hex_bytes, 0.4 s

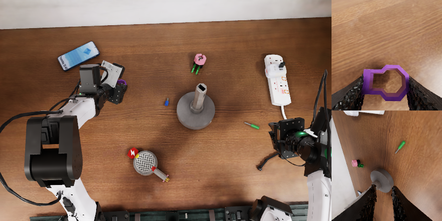R 300 727 217, -18 81 55, 10 58 -81, 21. L -183 871 429, 29 74 60, 91 -2 -42, 55. Camera 906, -1 94 35, 100 1 0

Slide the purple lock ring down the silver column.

7AB7AA8319047D565DC8795197E6D97987F98458C5
